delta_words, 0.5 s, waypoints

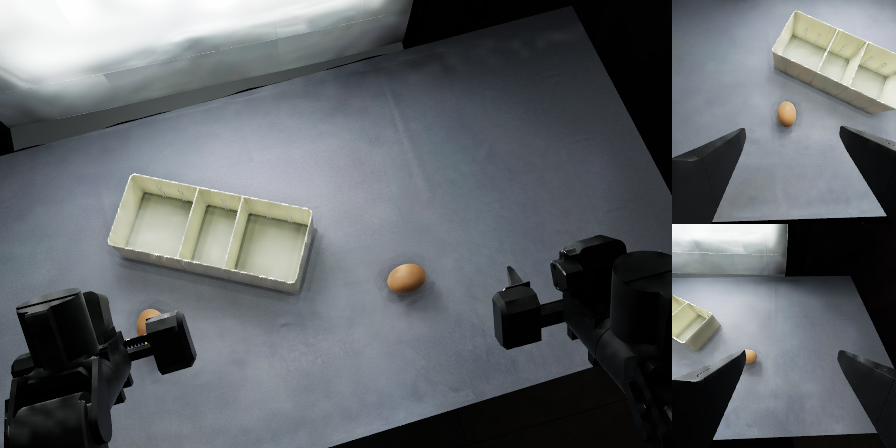R 242 699 198, -18 67 72, 97 -1 25, 86. L -260 779 127, -12 87 47, 96 -2 28, 86. Camera 974, 0 94 33, 100 0 0

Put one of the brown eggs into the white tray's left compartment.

R tipaway 0 L left 8 down 118 away 36 tipnear 19 ccw 1 tipright 5
